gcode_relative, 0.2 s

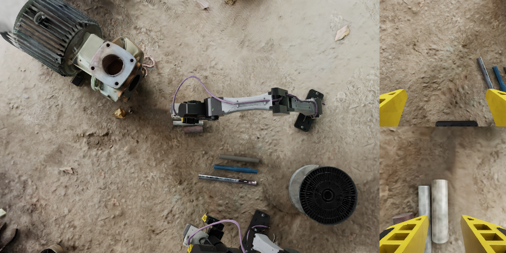R 520 -37 80, 46 16 -87, 39 -92 3, 38. L 272 352 311, 47 0 -88, -2 -100 -1, 94. Camera 422 111 1404, 4 -8 -100, -90 -43 0

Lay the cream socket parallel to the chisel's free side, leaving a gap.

T1 G91 G1 X-0.1 Y-0.1 Z0.4 A0.0 B-0.1 C0.2 S39.0
